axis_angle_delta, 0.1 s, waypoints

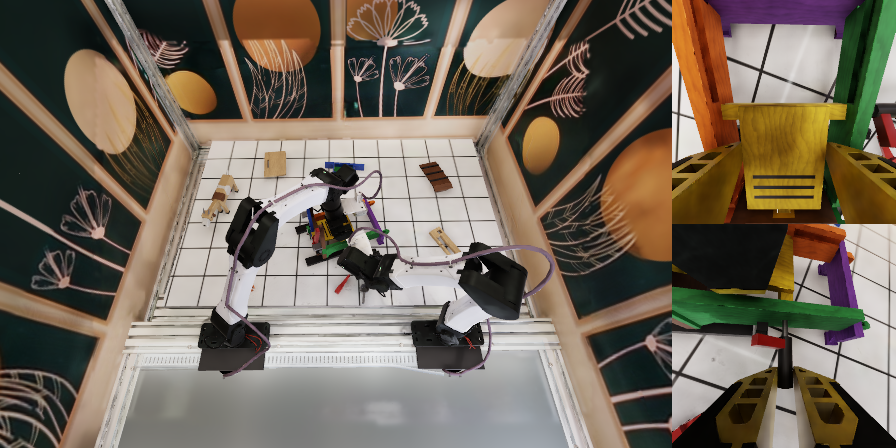R 224 -74 53, 66 8 -75, 33 -92 20, 13. L 331 1 69, 4 -16 -99, -94 -34 2, 75. Camera -182 3 951, 51 1 -86, -1 -100 -1

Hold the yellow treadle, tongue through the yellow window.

right position: 0.5 0.4 0.0; rotation: 0.61 -0.64 -0.47 1.5; gripper: 0.0
left position: 0.1 -0.1 0.1; rotation: 0.25 -0.52 -0.82 1.8; gripper: 3.5
